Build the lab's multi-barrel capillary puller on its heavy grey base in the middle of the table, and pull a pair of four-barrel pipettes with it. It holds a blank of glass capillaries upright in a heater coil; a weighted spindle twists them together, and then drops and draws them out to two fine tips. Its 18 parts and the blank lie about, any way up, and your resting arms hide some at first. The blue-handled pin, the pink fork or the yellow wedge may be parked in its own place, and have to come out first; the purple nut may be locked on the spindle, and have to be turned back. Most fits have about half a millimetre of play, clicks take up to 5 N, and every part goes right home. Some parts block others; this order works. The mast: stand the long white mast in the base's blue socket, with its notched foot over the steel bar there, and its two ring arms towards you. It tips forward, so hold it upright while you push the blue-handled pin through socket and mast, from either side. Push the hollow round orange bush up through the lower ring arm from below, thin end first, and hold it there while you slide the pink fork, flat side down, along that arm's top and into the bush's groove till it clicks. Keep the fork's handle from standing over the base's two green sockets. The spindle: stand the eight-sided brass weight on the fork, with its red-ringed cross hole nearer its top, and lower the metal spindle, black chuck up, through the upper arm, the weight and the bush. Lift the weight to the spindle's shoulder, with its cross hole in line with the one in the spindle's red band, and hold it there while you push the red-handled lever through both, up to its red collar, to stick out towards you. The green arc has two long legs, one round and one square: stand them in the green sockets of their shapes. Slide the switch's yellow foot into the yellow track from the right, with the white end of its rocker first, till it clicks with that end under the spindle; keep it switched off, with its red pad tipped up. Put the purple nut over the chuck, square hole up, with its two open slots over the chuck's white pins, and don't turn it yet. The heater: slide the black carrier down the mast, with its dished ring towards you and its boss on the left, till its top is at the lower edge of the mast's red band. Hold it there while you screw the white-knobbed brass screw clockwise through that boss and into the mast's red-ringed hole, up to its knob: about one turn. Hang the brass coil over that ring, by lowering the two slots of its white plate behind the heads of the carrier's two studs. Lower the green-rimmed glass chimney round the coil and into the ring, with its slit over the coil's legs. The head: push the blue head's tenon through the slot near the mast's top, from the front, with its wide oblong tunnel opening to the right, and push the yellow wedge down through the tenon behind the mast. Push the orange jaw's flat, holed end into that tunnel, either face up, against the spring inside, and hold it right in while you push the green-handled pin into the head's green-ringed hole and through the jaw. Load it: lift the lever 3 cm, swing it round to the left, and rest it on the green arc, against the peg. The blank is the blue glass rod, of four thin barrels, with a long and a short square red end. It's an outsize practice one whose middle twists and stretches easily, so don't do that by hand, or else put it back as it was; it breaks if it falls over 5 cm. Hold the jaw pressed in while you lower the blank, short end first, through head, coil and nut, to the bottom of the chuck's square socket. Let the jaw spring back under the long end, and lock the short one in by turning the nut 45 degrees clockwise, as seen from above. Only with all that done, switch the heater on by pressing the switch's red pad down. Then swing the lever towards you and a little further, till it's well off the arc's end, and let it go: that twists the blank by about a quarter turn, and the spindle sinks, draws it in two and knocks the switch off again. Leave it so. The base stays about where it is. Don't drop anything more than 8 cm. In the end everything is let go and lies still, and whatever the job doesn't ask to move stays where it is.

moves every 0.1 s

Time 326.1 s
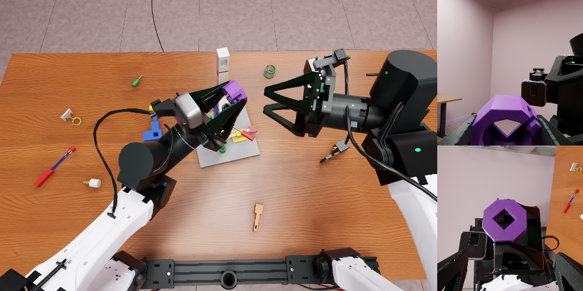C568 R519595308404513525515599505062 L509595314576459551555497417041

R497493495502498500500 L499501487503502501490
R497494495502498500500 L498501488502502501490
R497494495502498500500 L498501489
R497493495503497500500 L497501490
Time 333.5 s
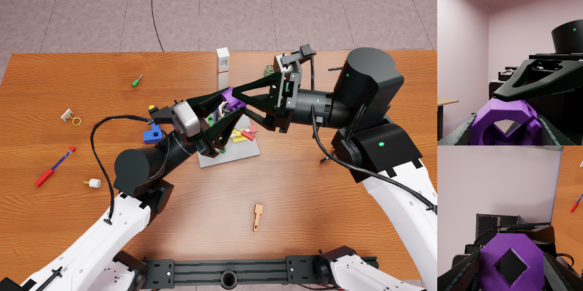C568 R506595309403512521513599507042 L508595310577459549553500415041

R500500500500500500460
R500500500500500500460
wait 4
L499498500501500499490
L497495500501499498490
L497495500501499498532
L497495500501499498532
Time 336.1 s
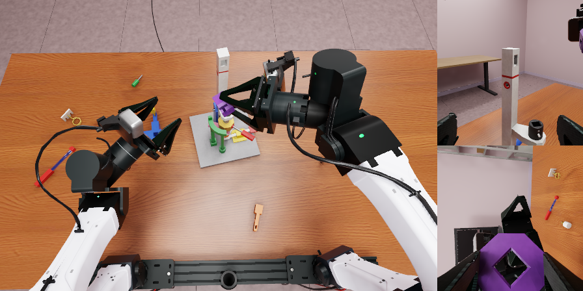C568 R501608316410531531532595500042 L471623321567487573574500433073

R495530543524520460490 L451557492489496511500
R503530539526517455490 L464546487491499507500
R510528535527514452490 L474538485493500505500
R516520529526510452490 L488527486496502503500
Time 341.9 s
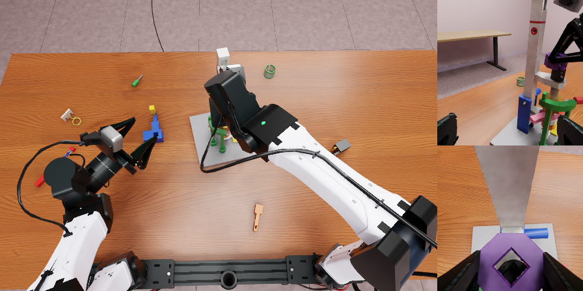C568 R505642338486568572599503517041 L457638317564500577577499436073

R503538489491499495490
R503541488490499495490
R503544487489498494490
R503547486488498494490
R503549486488498493490
R503552485487498493490
R503552485487498493490
R503549486488498494490
R503546486489498494490
R503543487489498494490
R503540488490499495490
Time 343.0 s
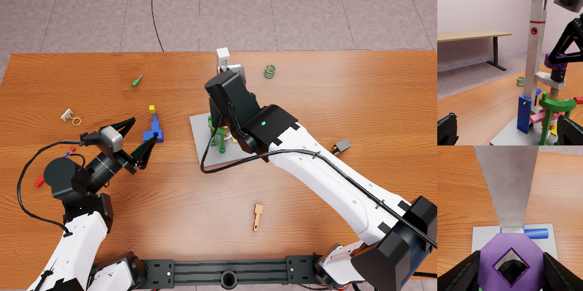C568 R505642338486568572599503517041 L457638317564500577577499436073

R503538489491499495490
R503535490492499495490
R503532490492499496490
R502529491493499496490
R502526492494499497490
R502523493495500497490
R502522493495500497490
R502522493495500497490
R502522493495500497490
R502522493495500497490
R502522493495500497490
R502522493495500497490
R502522494495500497490
R502522494495500497490
R502521493495499497490
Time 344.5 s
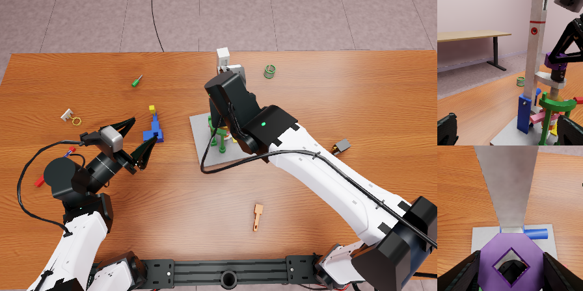C568 R505642338486568572599503517041 L457638317564500577577499436073

R500505494498500501490
R499489495501500504490
R500488493501500504490
R501486492501499503490
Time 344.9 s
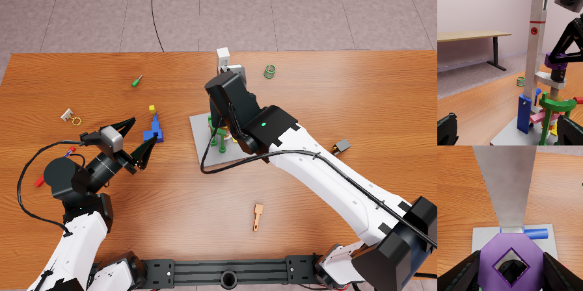C568 R505642338486568572599503516041 L457638317564500577577499436073

R502486491
R501486491501499503490
R501486492501499503490
R501487493501499503490
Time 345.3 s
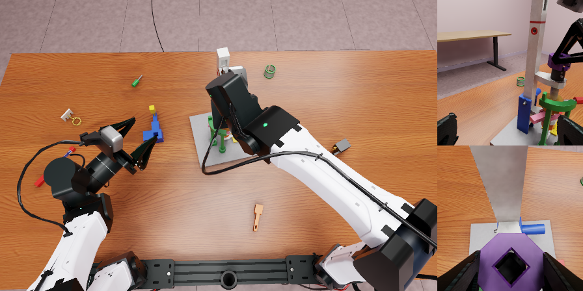C568 R506642337487569571599502516041 L457638317564500577577499436073

R499491494501499502490
R498496495500499502490
R498500496499499501490
R498503496
R498506496498499500490
R498510497497499499490
R498509497
R497509497
R497509497
R498509497
R498509497
R497509497
R497509497
R497509497
R497509497
R498509497
R498509497
R493500496499498502490
R488490494500496505490
R487491493499496504490
R486491492498495504490
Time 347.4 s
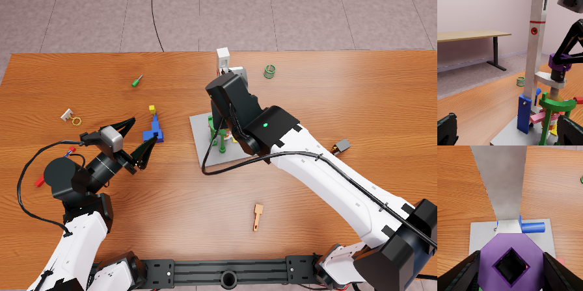C568 R506643336487570570599502516041 L457638317564500577577499436073

R486493493499495504490
R487492495499496504490
R489495495499497503490
R491498496499497503490
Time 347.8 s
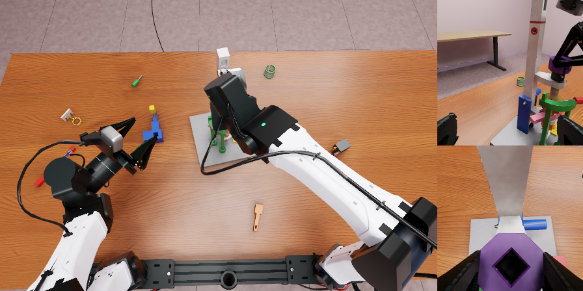C568 R506644336487571569599502516041 L457638317564500577577499436073

R493499496499498502490
R495498497
R495497496500498503490
R494496496500498503490
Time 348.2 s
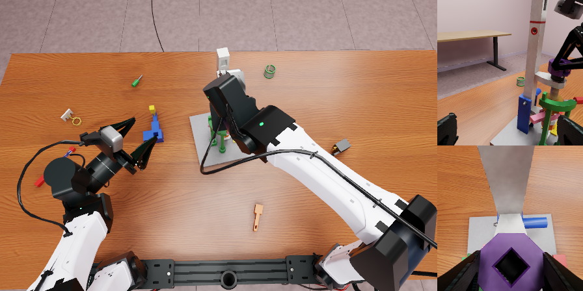C568 R506645336488572569599501516041 L457638317564500577577499436073

R494496496500498503490
R494495496500498503490
R494495496500498503490
R494495496500498503490
R494495496500498503490
R494495496500498503490
R494495496500498503490
R495495497501498503490
R495495497501498502490
R495495496501498502490
R495495497501498502490
R495495497501498502490
R495495497501498502490
R495495497501498502490
R495495497501498502490
R496495497
R496495497
R496494497
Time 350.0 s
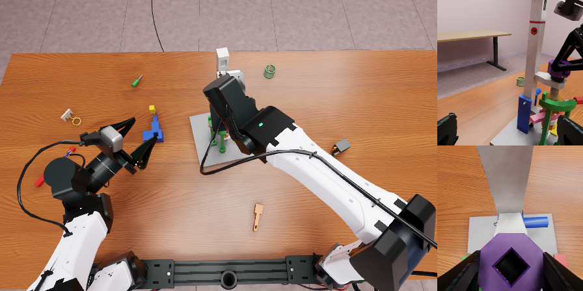C568 R506646336488572569599502516041 L457638317564500577577499436073

R496494497
R496494497
R496494497
R496494497
R496494497
R501496499501500501490
R506498502502502499490
R505504501501501498490
R505509500
R505514499499500497490
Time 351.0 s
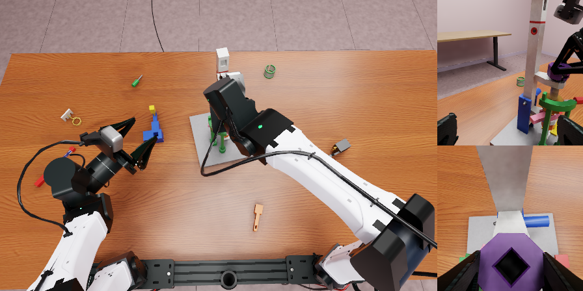C568 R506647336487571569599502516041 L457638317564500577577499436073

R505516497498500496490
R506518497496500495490
R506520496495500495490
R505514498497500496490
R505509499498500496490
R502504500499500498490
R499499501501500499490
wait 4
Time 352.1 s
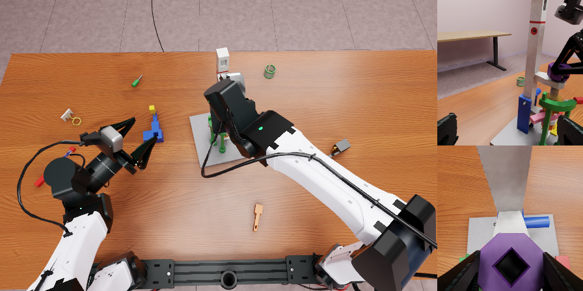C568 R506648336487570570599502516041 L457638317564500577577499436073

R504498504502501498490 L497503504496497498485
R509496507503503497490 L493506509491494495485
R508497507502503498532 L486511517485487490493
R508497507502503498532 L480511524481481487500
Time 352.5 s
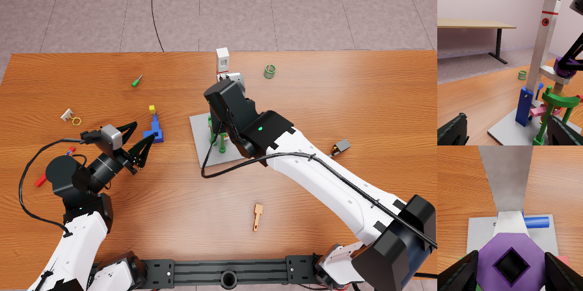C568 R506647336487570570599502517059 L455643319559506580580486442058

R508485498503503499527 L473517529476474484500
R510473490504504500500 L469520532473470483500
R513470485503503503500 L465525529472466483500
R516468486504502508500 L462529525471462483500
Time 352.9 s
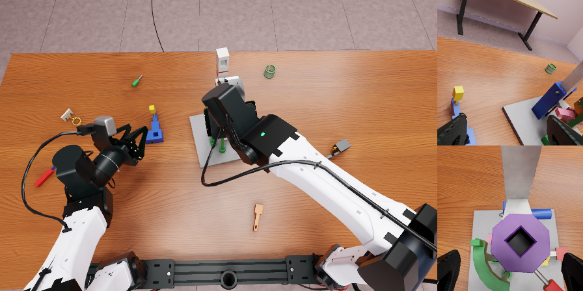C568 R505643331485570570598502519072 L446654325537527589587457477058

R521467493505501516500 L459532517471459485500
R522470497505499522500 L457533511472457488500
R515472498502498530500 L455531502473455492500
R509476494499497534500 L454530494474453495500
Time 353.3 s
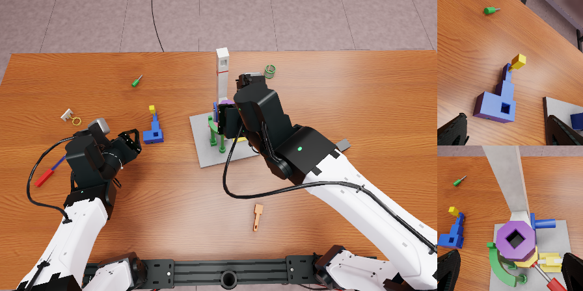C568 R509633328467559573594525523072 L436669324507557582580448529058

R500483490495497536500 L453525485476452500500
R496489487491497537500 L451522478478451505500
R495491485487496538500 L453522470479451510500
R497490483486496539500 L454524464479451513500
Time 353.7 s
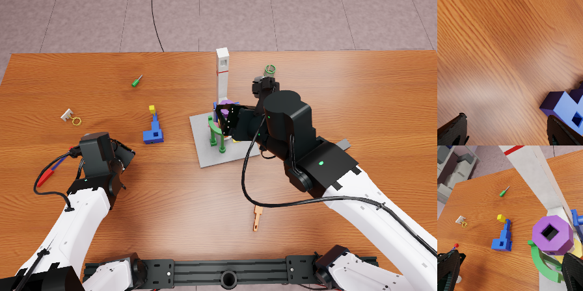C568 R506629323442546568577559525072 L425681312474580554557467575058

R498487478484493541500 L457520461481454518500
R500485472482490542500 L459512461483457523500
R503485461478485542500 L464502469489465525500
R504486452475480542500 L467497477494472526500
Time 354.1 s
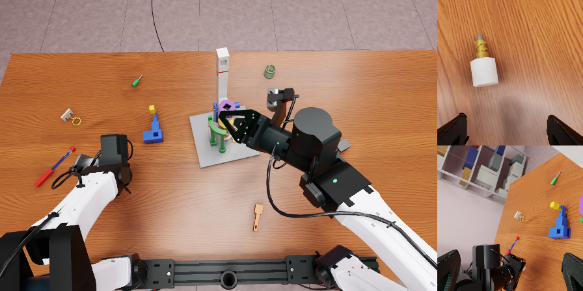C568 R505623314420523555541589523072 L415689298445582518526497596058

R507489446474476537500 L473497489499482520500
R509494443473473531500 L478502497500489515500
R510499450476476522500 L485500502501494510500
R510502457479479515500 L491500499499497507500
